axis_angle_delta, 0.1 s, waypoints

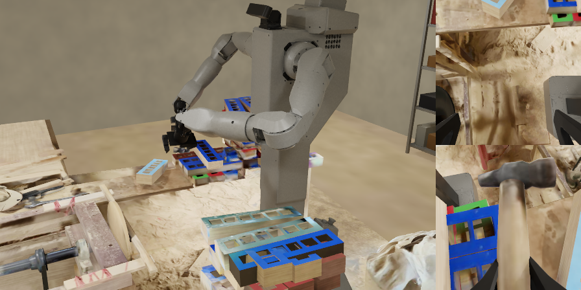R 354 -491 981, 15 64 -76, 98 -22 1, 25. L 503 -5 1137, 2 -63 -78, -100 -1 -2, 89. Camera 955 1766 1819, -32 -88 -34, -94 34 0

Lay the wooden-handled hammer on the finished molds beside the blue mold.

right position: -3.3 0.6 -1.0; rotation: -0.02 0.05 1.00 7.7; gripper: 0.9
left position: 0.0 0.0 0.0; rotation: 0.80 0.58 -0.18 0.5; gripper: 9.0
